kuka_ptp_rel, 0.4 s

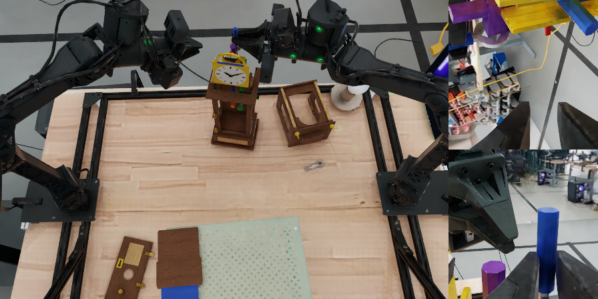R joints -37 92 78 15 -25 0, 251 -12 402, 21 98 0, 98 -21 -1, 9. L joints 36 85 91 -33 9 102, 244 82 384, 40 -79 -46, -8 46 -88, 14. Camera -287 1 1009, 41 3 -91, -1 -100 -4

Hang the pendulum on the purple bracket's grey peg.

R: PTP_REL {A1 0.23, A2 -0.20, A3 -1.37, A4 1.27, A5 0.41, A6 -0.21}
R: GRIP(0.0)
L: GRIP(13.6)
